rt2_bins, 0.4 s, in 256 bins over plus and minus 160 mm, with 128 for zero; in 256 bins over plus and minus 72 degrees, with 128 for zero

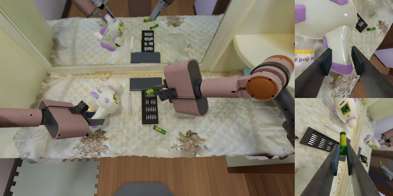R 552 -80 142, 38 58 -72, 73 29 62, 13. L 481 129 78, 23 -57 -79, -69 -67 29, 33. Camera 310 -45 591, 43 0 -90, -2 -100 -1

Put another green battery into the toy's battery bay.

0 134 179 120 126 105 163 255 128 128 128 128 128 128 182
